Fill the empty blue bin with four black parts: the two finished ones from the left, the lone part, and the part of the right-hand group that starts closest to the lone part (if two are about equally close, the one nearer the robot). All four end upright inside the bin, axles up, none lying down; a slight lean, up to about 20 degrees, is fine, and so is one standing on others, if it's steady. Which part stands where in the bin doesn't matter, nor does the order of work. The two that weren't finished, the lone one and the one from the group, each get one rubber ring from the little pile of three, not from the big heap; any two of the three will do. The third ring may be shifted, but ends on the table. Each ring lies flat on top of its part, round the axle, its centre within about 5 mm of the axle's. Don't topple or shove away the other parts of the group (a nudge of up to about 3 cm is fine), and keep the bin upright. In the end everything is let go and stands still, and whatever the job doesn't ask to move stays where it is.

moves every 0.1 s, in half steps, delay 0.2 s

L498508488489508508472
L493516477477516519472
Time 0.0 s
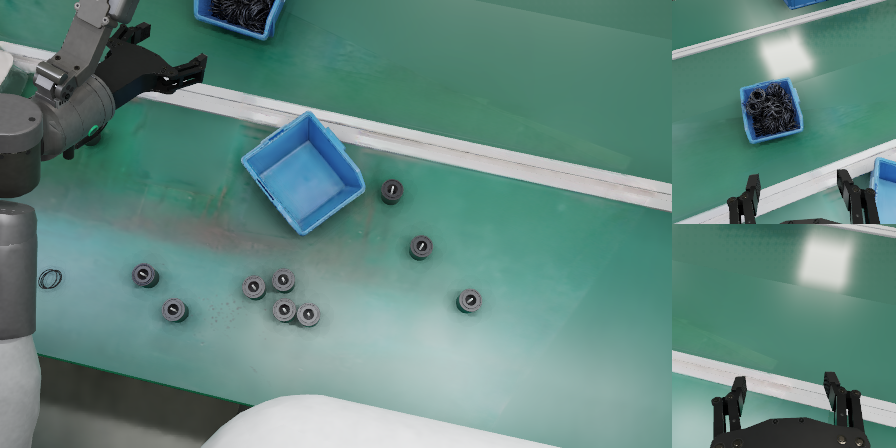C575 R610678315497560580600497506072e581666194 L453676353539557572587503450072e413664234

L488518470474520524483
L486522462474520522500
L482532451476520521500
L480536445476520521500
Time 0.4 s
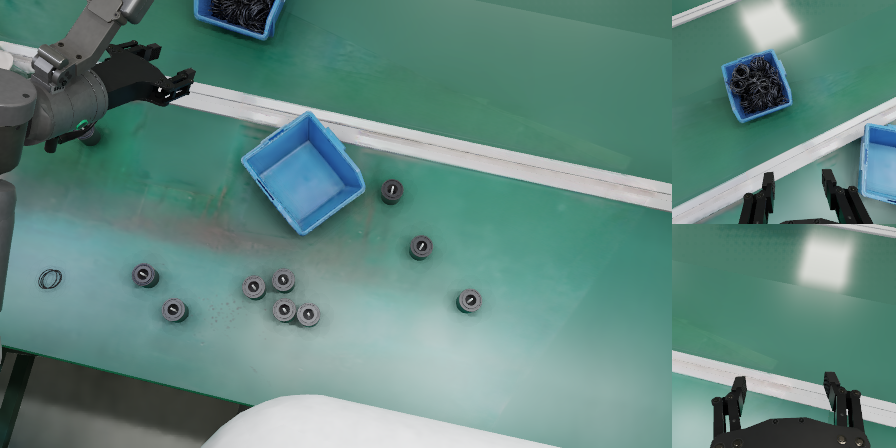C575 R610678315497560580600497506072e581666194 L451680348539572557580505440045e405657239

L486528460482512514500
L486528460486510513500
L482538444482512514500
L481538439482512514500
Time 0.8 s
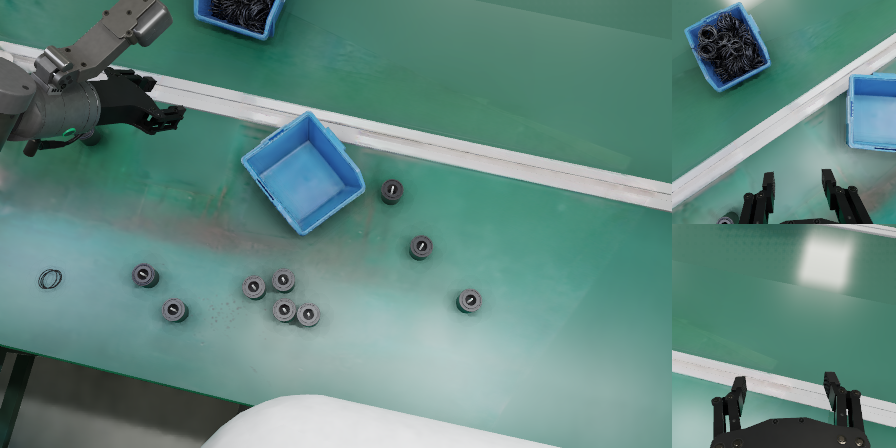C575 R610678315497560580600497506072e581666194 L448685339535584542572505431045e394647242

L481538439481512516500
L483540436481514516500e466446503
L483538440482514514500
L479538439486512513500
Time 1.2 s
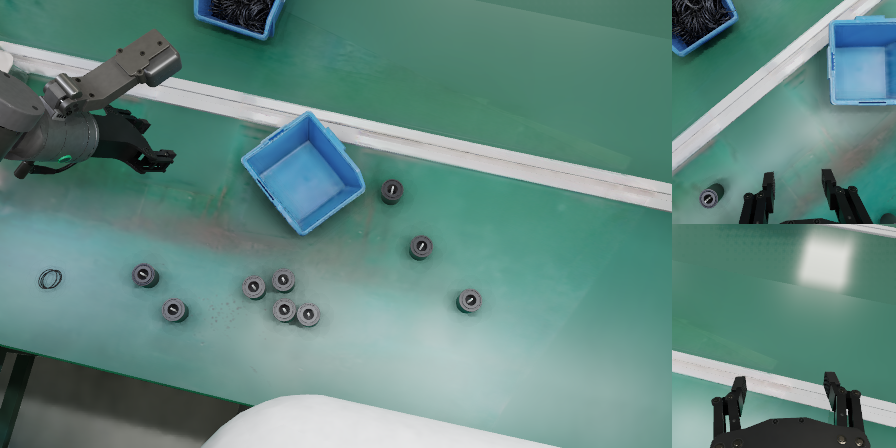C575 R610678315497560580600497506072e581666194 L444693327529592528565503424045e389640240

L483538436489508508500
L483536438491506506500
L482536441495504503500
L482538441
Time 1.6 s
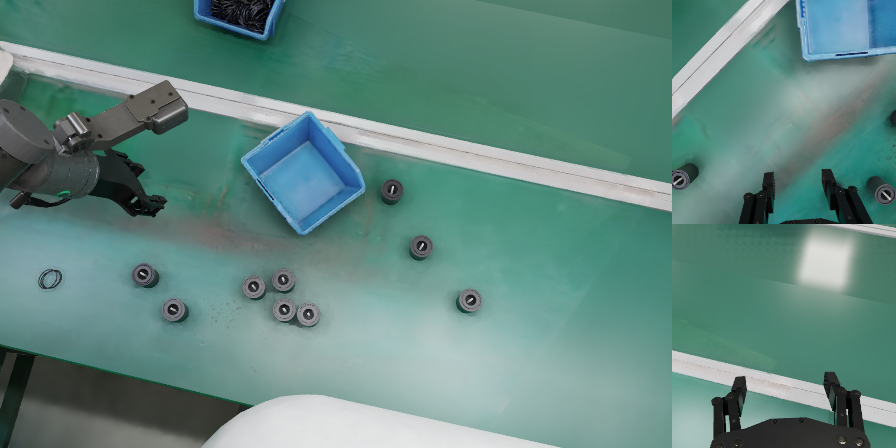C575 R610678315497560580600497506072e581666194 L440700315523596518559501419045e384633236

L484536442
L492522461
L493516469
L492516471
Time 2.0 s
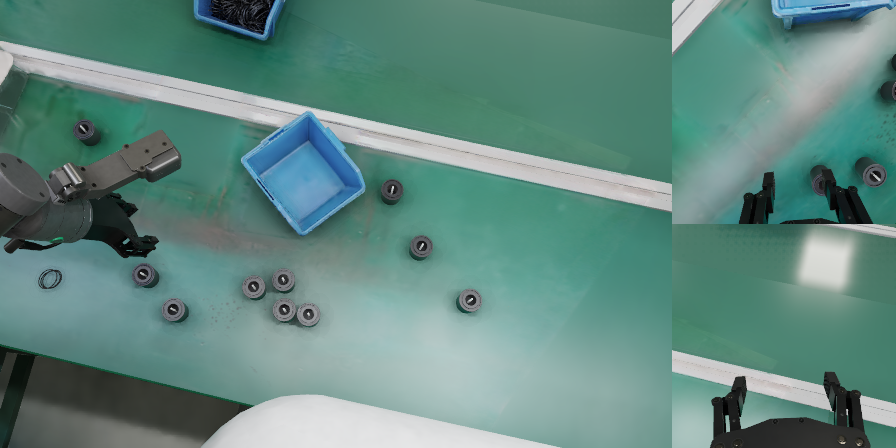C575 R610678315497560580600497506072e581666194 L437707303522596516558500419045e384632226

L492518471e497486474
L493514477e496486480
L494512479
L497510484
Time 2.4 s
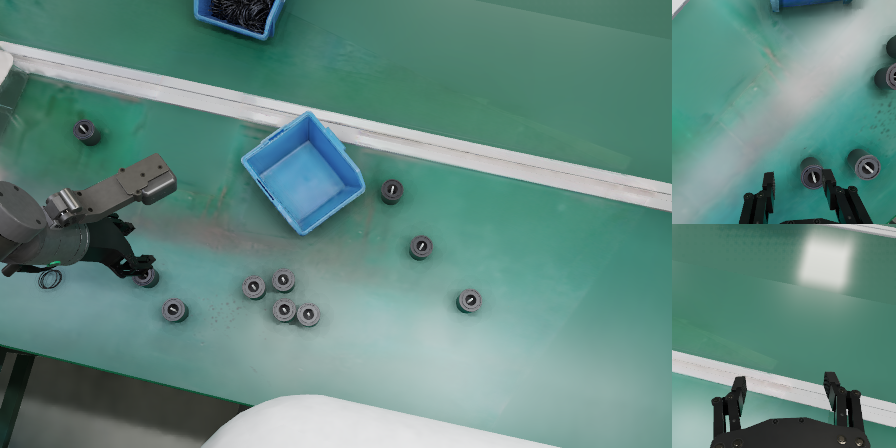C575 R610678315497560580600497506072e581666194 L435710298522596516558500419045e384631221

L497508486
L497506486
L497506486
L498506488
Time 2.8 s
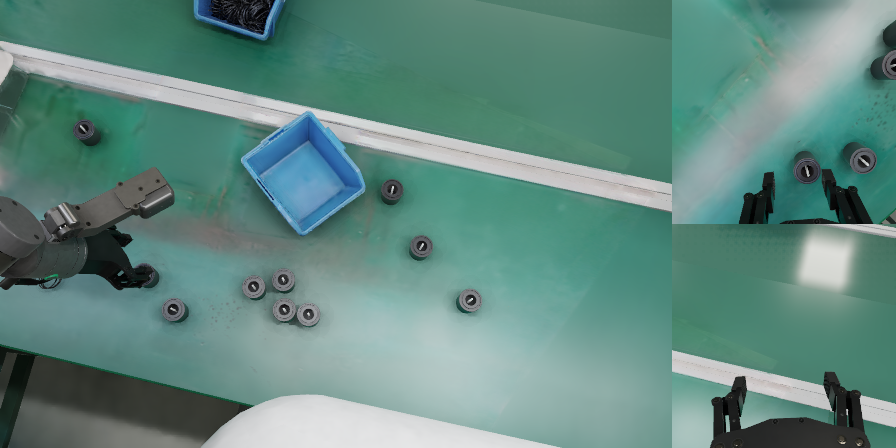C575 R610678315497560580600497506072e581666194 L434712295522596516558500419045e384630218

L499504494
hold
hold
hold
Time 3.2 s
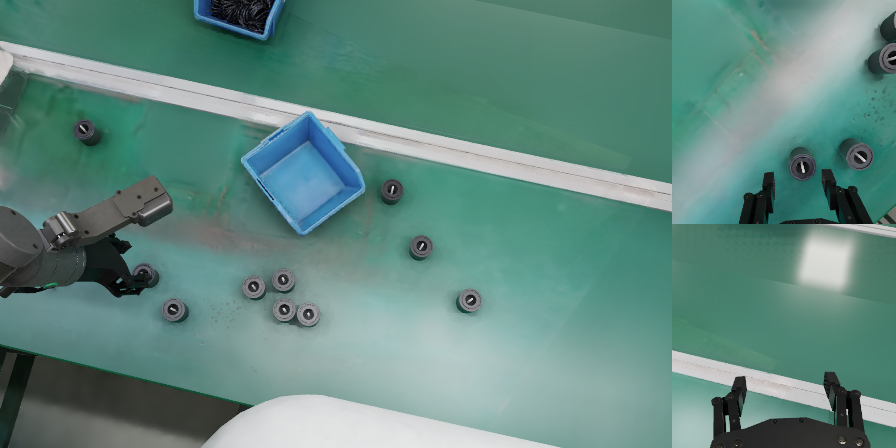C575 R610678315497560580600497506072e581666194 L434713294522596516558500419045e385630216

L503516495
L504528491
L504530491
L501524496
L502514498
L500512500
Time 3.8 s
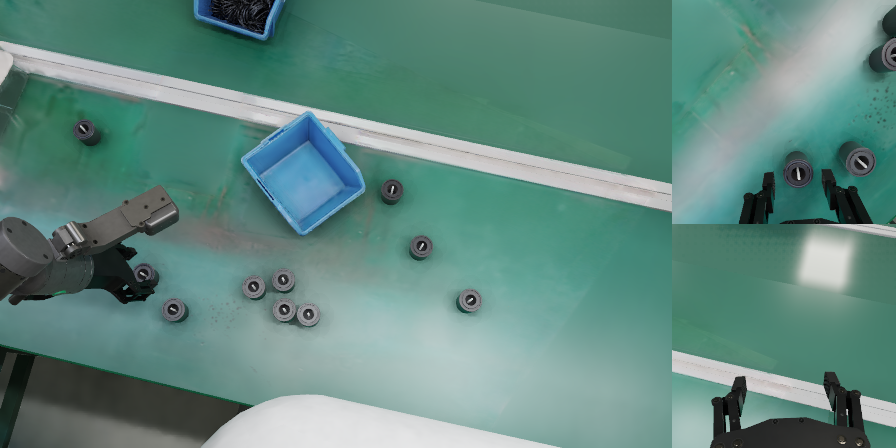C575 R610678315497560580600497506072e581666194 L435718293523596516558500419045e385631215

L498514502
L498514500
L498514500
L500516502
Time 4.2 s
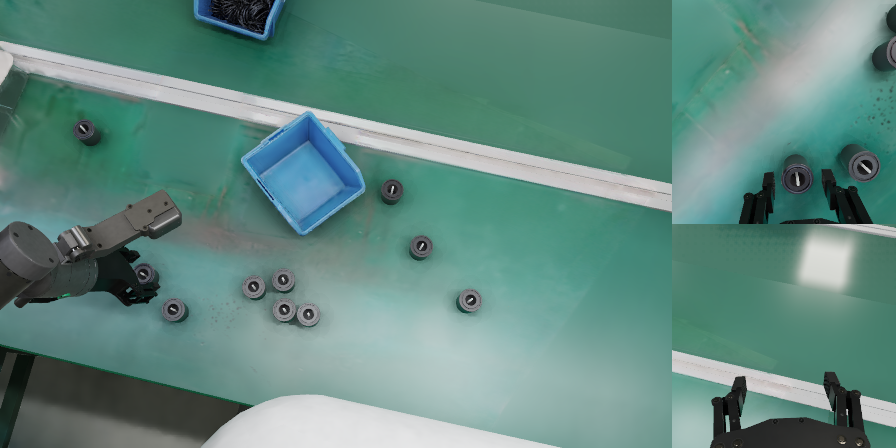C575 R610678315497560580600497506072e581666194 L435720292523596516558500419045e386632216

L500512502
L500504502
L498502502
hold
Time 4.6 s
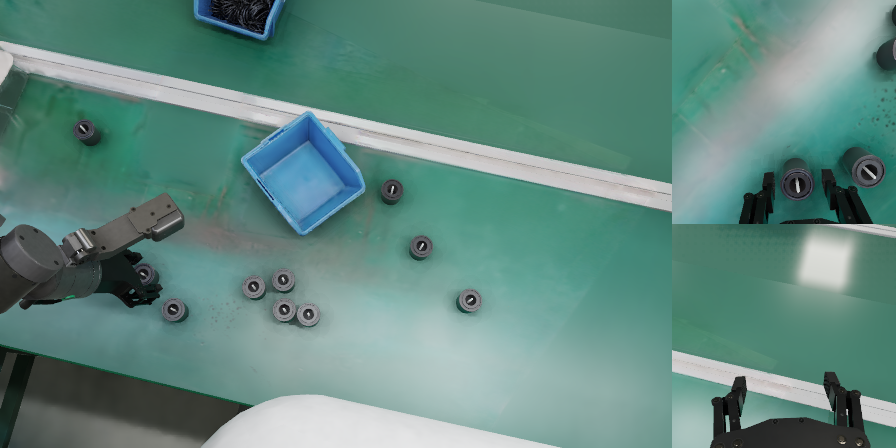C575 R610678315497560580600497506072e581666194 L435723292523596516558500419045e386633216

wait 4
L500500500500500500479
L500500500500500500479
L500500500500500500488
L500500500500500500494
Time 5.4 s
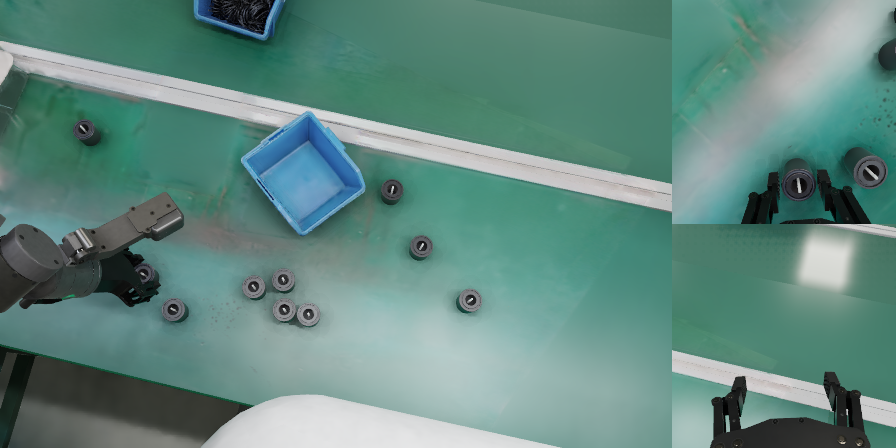C575 R610678315497560580600497506072e581666194 L435723293523596516558500419030e386633216

L500500500500500500494
L500500500500500500494
L500490500500500500504
L500480500
L513462505
L525450511
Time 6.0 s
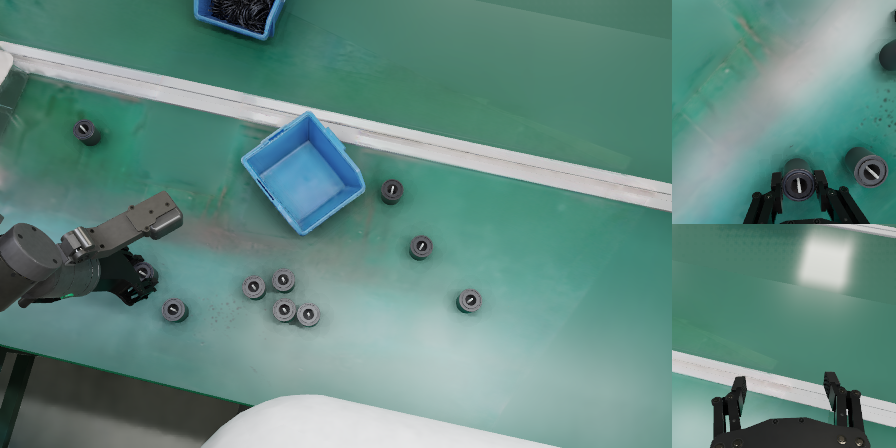C575 R610678315497560580600497506072e581666194 L435721293522596516558500419030e386633217

L542452526
L552460534502500500500
L552466532
L556470533
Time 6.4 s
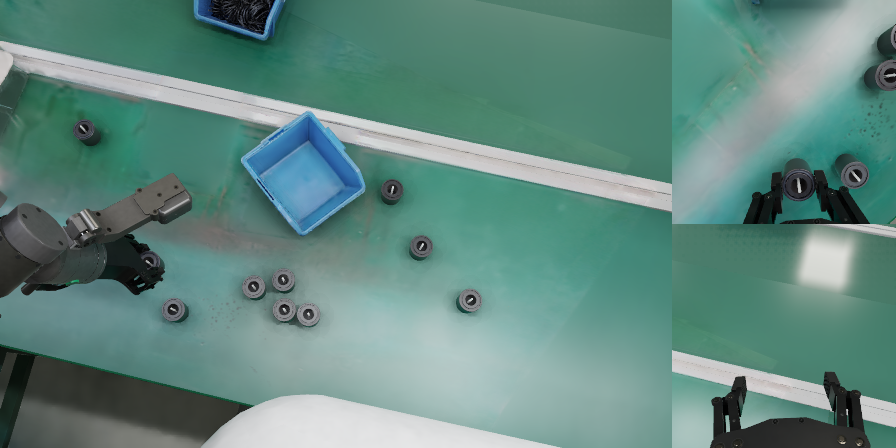C575 R610678315497560580600497506072e581666194 L440714296522596516559500419030e385634221

L561472536
L556474535e473436614
L545478540501500506500e482436620
L550480545e502456616
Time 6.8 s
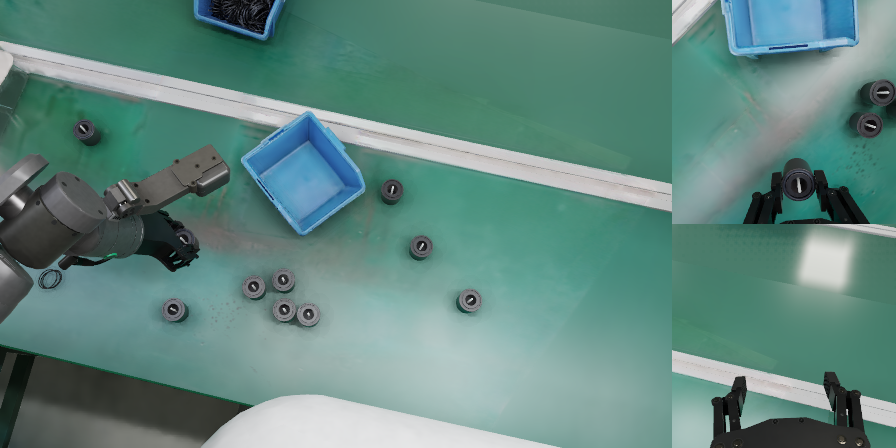C575 R610678315497560580600497506072e581666194 L452708302524596516559499419030e386635234

L546480546e514474595
L548480545
L556484542
L553486538502500500500
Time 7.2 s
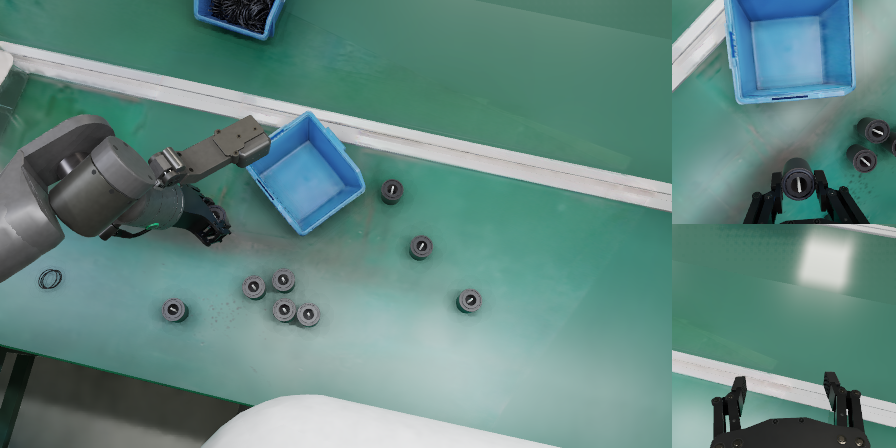C575 R610678315497560580600497506072e581666194 L463705309522596516560500420030e386628254

L551488538
L548492533
L543494528
L533496522
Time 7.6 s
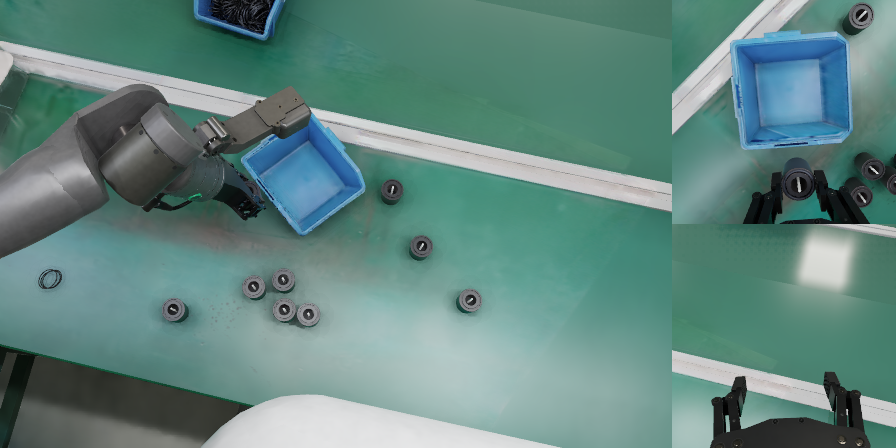C575 R610678315497560580600497506072e581666194 L474703316522596517560500420030e392629267

L519496512
L514502509
L514506509e512484526
L516506507e512478528
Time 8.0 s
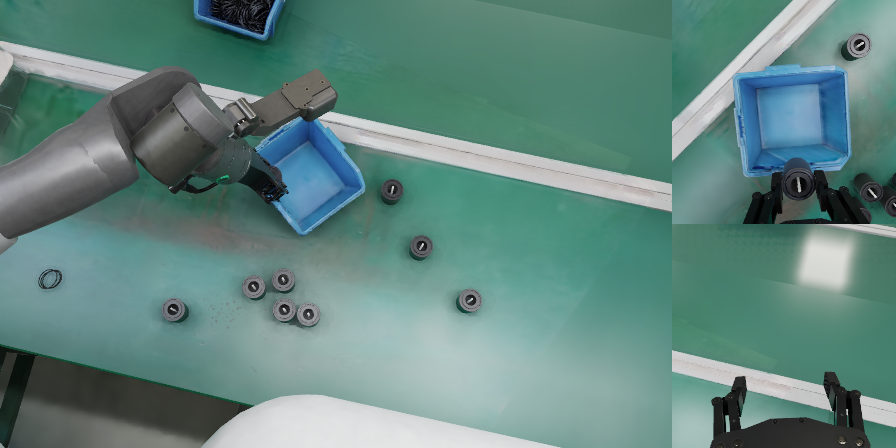C575 R610678315497560580600497506072e581666194 L480702321522596518560501420030e397629273

L510502510500498502500
L512504508
L513504505
L511504506e508476521
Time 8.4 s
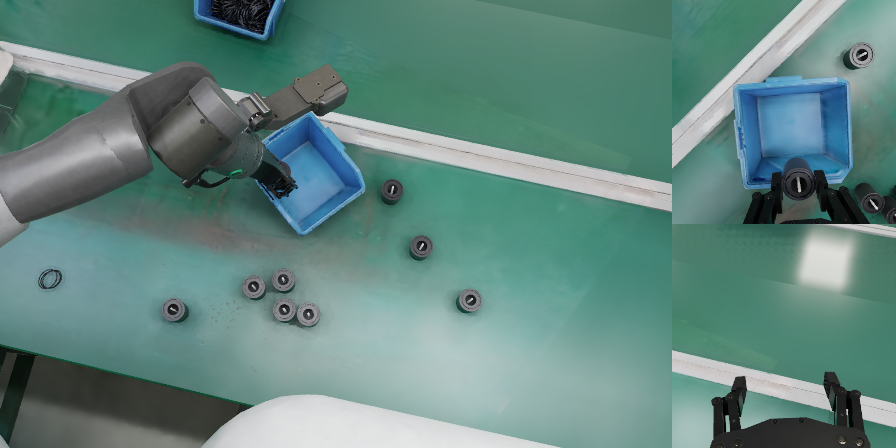C575 R610678315497560580600497506072e581666194 L482703322522596517561501420030e399627277

L509504504e507468523
L501500506
hold
hold
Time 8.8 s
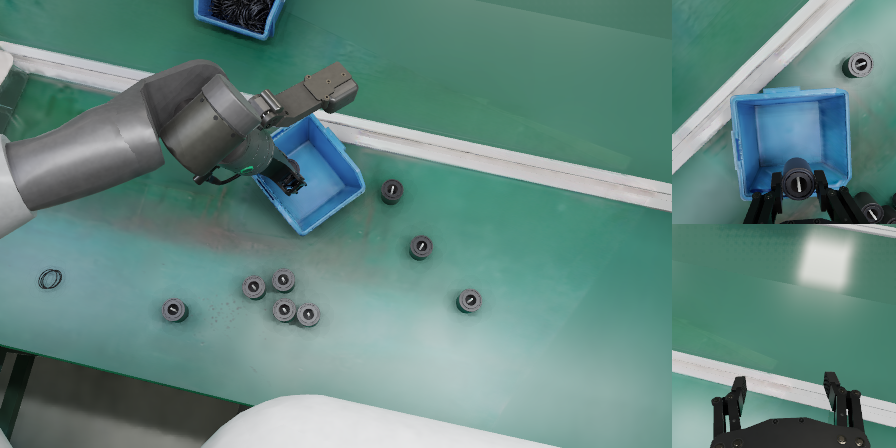C575 R610678315497560580600497506072e581666194 L485704324521596518561501420030e401625280

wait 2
L491520506
L482538514
L485550505
L493548497
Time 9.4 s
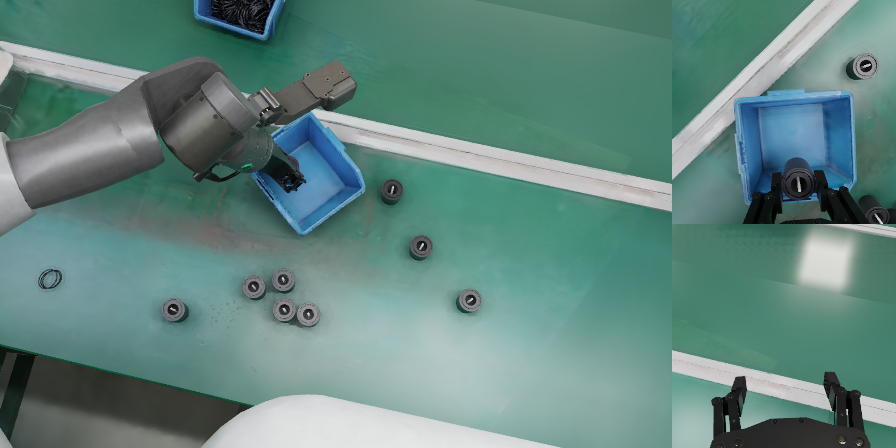C575 R610678315497560580600497506072e581666194 L483707326522596518560501420030e402625281

L499542494e508494509
L499534496e506490511
L496522501
L498518500
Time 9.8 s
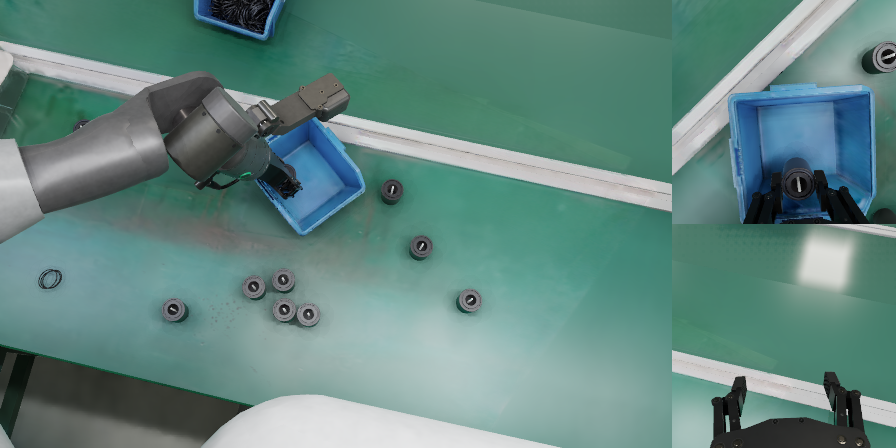C575 R610678315497560580600497506072e581666194 L483716325522596517561500421030e402625281

L500516498
L501518496
L499512496
L499512496e504490507
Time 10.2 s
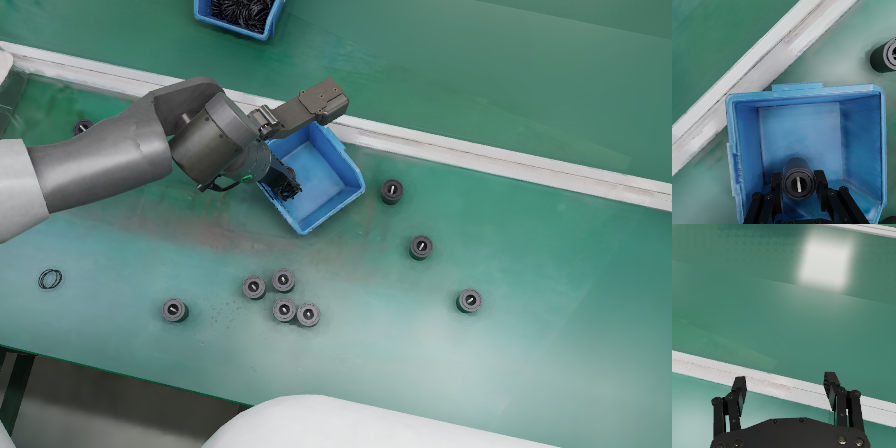C575 R610678315497560580600497506072e581666194 L483718326522596518561501421030e403625282

L500516498e504490509
L498512500
L498504500
hold
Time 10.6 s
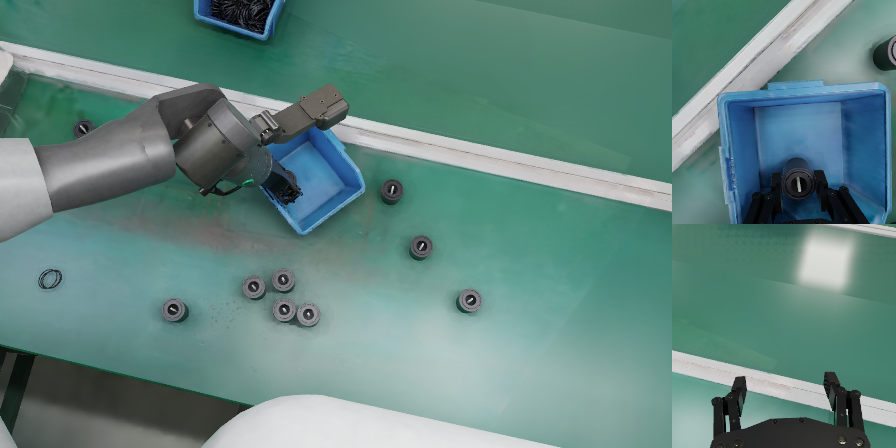C575 R610678315497560580600497506072e581666194 L482721325522596517561501421030e404624283

hold
hold
L500500500500500500514
L500500500500500500506
hold
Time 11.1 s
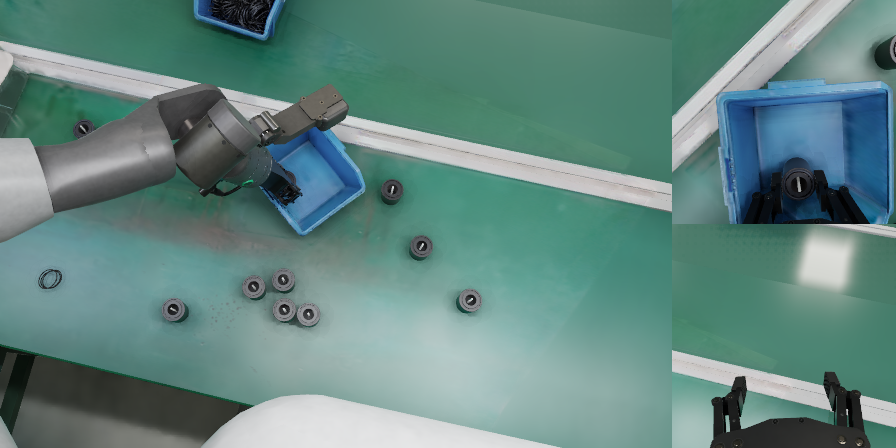C575 R610678315497560580600497506072e581666194 L482721325522596517561501421033e404624283

hold
hold
hold
hold
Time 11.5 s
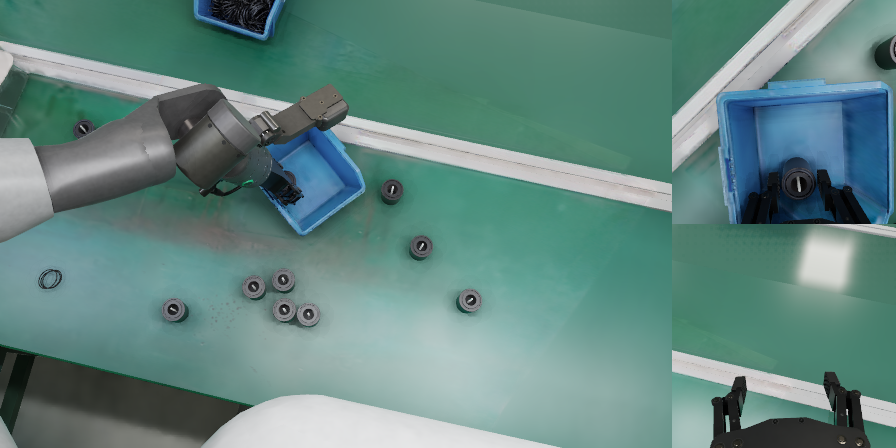C575 R610678315497560580600497506072e581666194 L482721325522596517561501421036e403624283

L495476495
L490452490
L488440492
L488440492
L472448504
L458456513
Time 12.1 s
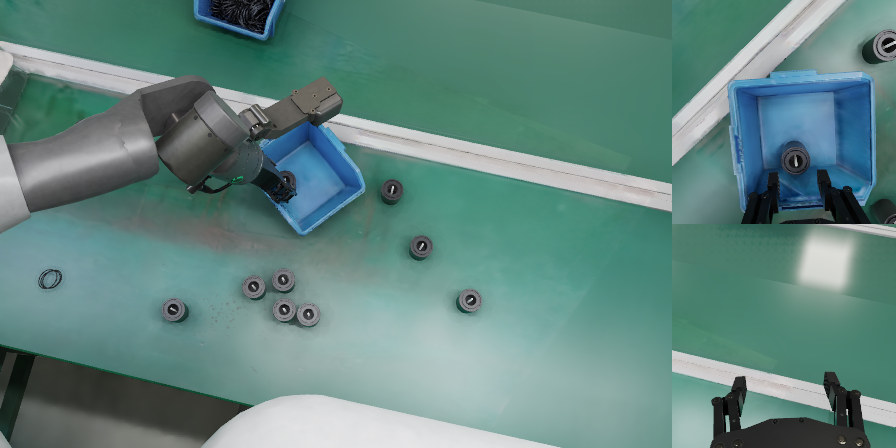C575 R610678315497560580600497506072e581666194 L480711323521596517561500421036e399620280

L441474520
L433488522500498500500
L427498523
L454500516
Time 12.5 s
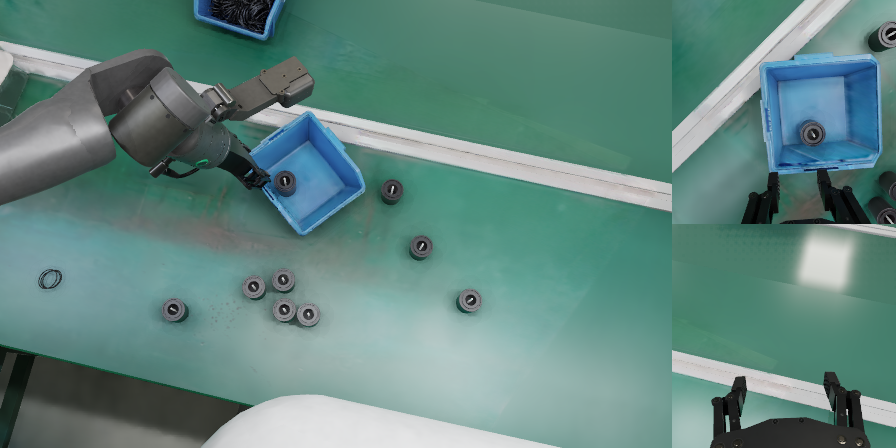C575 R610678315497560580600497506072e581666194 L471705326522596517560500420036e394615277

L456502515
L442504518e484476483
L426508526e481476479
L452504516
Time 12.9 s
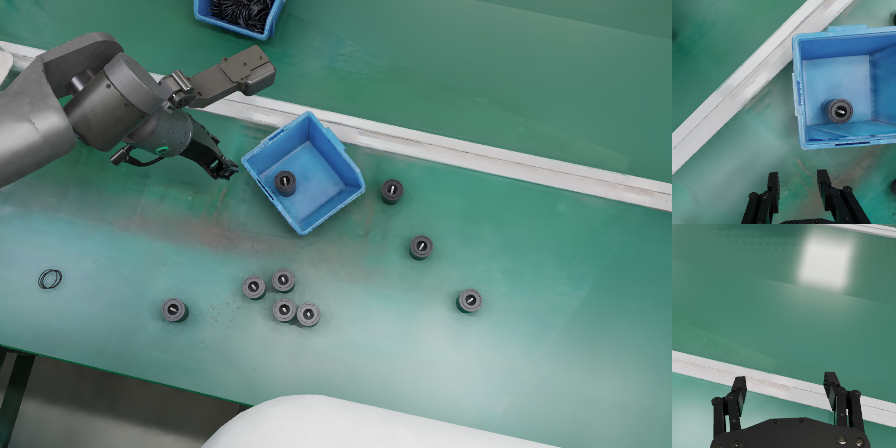C575 R610678315497560580600497506072e581666194 L459706330522596517561500420036e390612272

L454506516500496500500
L442508518
L425512524
L454508516
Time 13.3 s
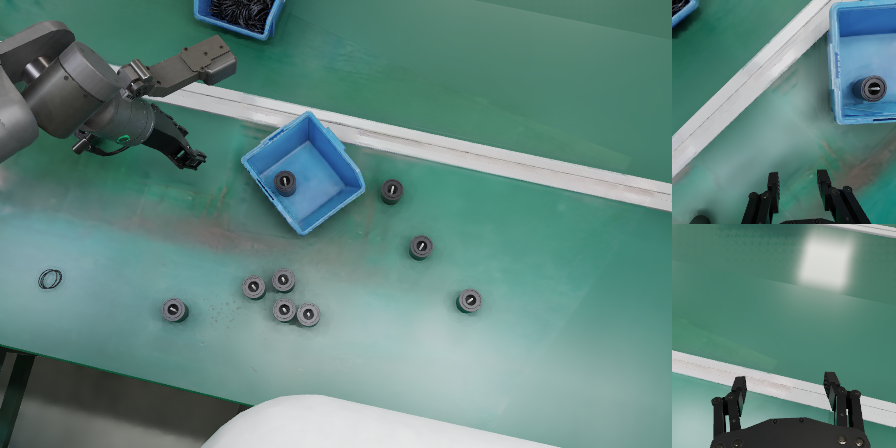C575 R610678315497560580600497506072e581666194 L448707334522596517561500421036e388609269

L454508516
L442510518
L425512524500496502500
L454508514
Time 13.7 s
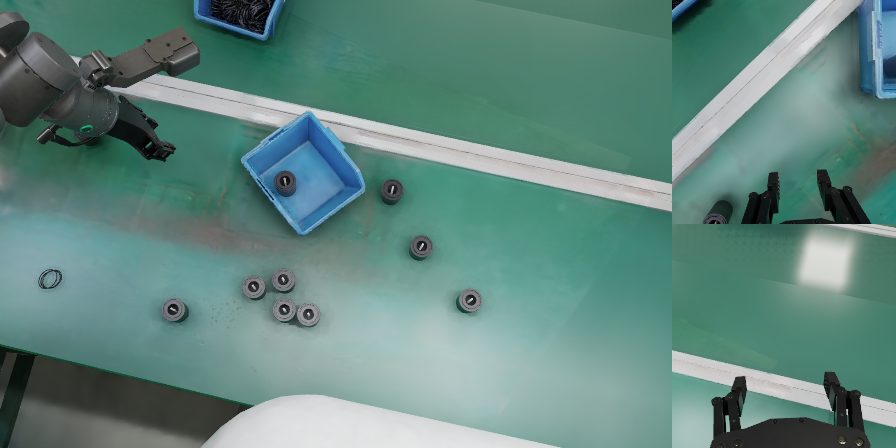C575 R610678315497560580600497506072e581666194 L437709337522596517561500421036e386608267

L456508513
L444512518
L431514522
L454510514
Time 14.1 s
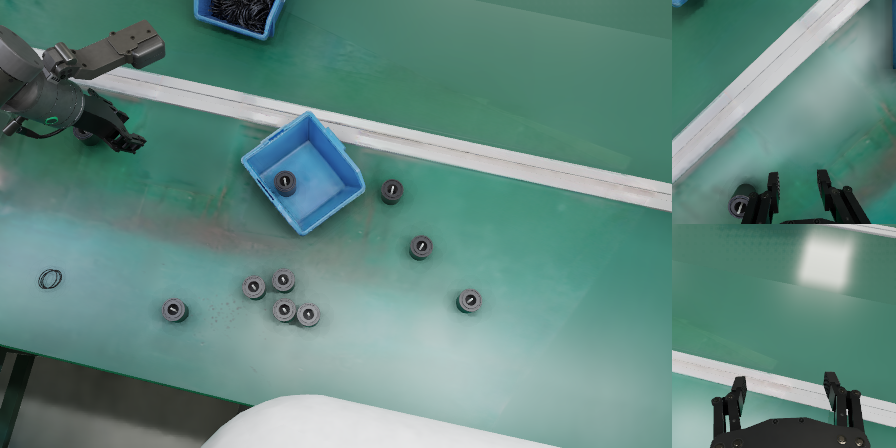C575 R610678315497560580600497506072e581666194 L428711340522596517562500421036e386608266

L464510512500496500500
L468510511
L465510507
L475510505
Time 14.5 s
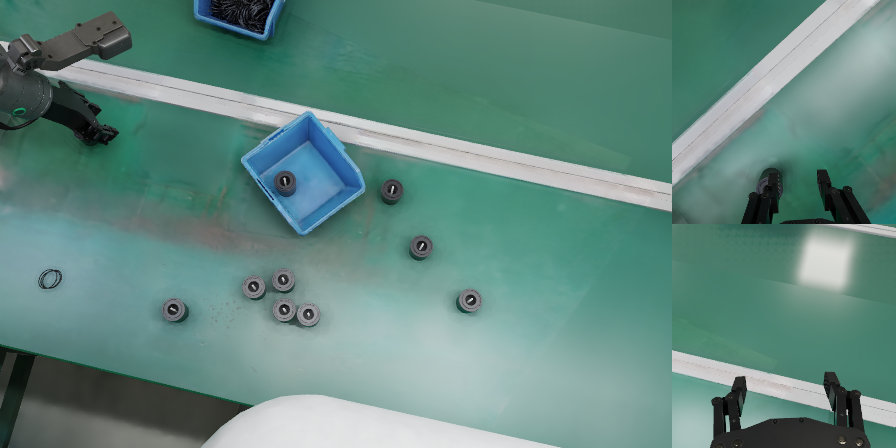C575 R610678315497560580600497506072e581666194 L418713344522596518563500422036e386608266

L478508504
L482508502
L484506501
L488506502
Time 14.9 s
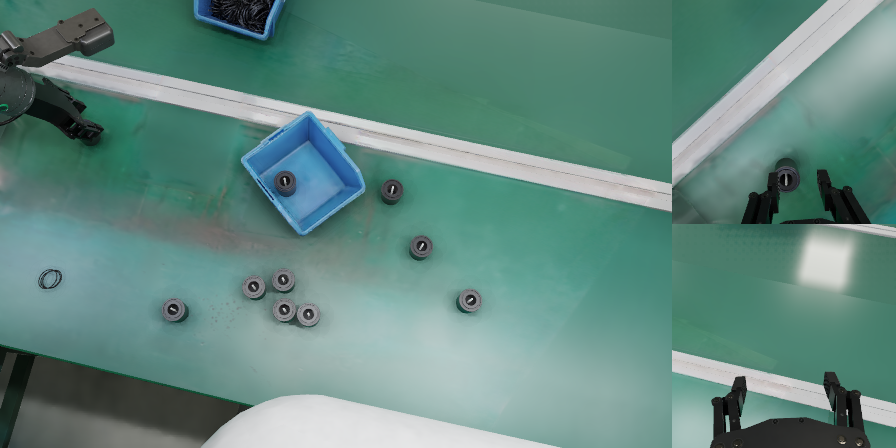C575 R610678315497560580600497506072e581666194 L413714345522596518563500423036e386608267

L488506502
L486508501
L490506500
L496504499
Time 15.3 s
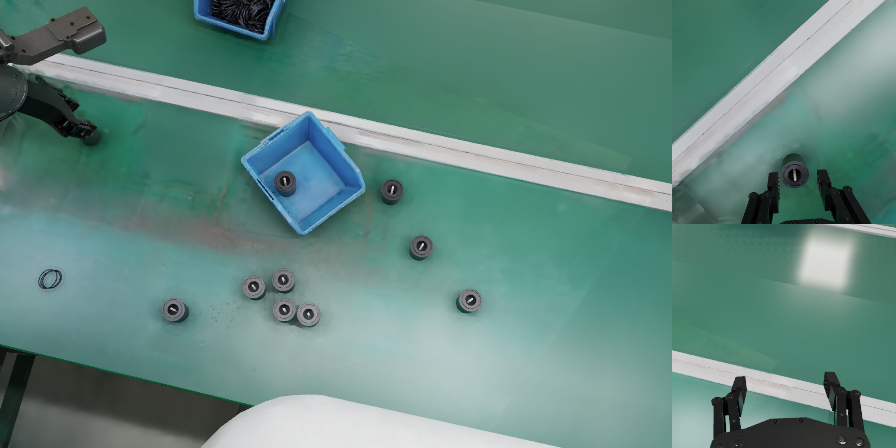C575 R610678315497560580600497506072e581666194 L411714346522596518563500423036e387608267

hold
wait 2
L499516496500500500508
L497524495500500500508
L496526493498500500505
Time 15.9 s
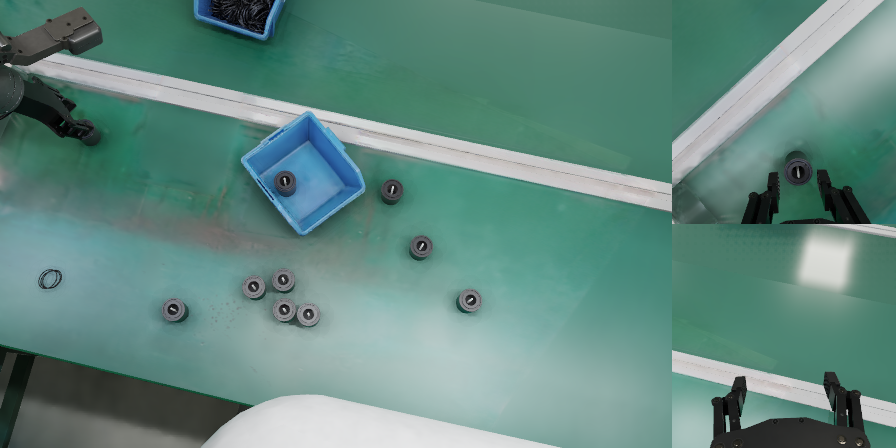C575 R610678315497560580600497506072e581666194 L410716346521596518563501422039e387609268

L497514496
L500512500
L500514502
L502516500
